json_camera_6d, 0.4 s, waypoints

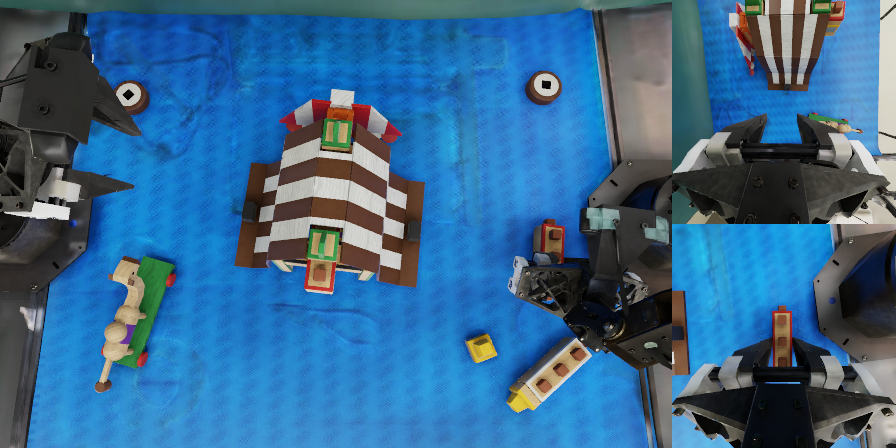R 304 55 656, 7 -30 95, 99 14 -3, 31. L -218 -69 472, 44 15 88, -8 99 -13, 47. Camera 678, 0 -20 -98
{"right": {"position": [0.304, 0.055, 0.656], "rotation": [0.124, -0.943, -0.308, 0.990, 0.139, -0.028], "gripper": 0.031}, "left": {"position": [-0.218, -0.069, 0.472], "rotation": [0.893, 0.017, -0.449, -0.084, 0.988, -0.130], "gripper": 0.047}}

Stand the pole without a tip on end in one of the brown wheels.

{"right": {"position": [0.301, 0.053, 0.632], "rotation": [0.134, -0.947, -0.293, 0.990, 0.144, -0.011], "gripper": 0.000}, "left": {"position": [-0.218, -0.069, 0.472], "rotation": [0.893, 0.018, -0.449, -0.085, 0.988, -0.130], "gripper": 0.048}}
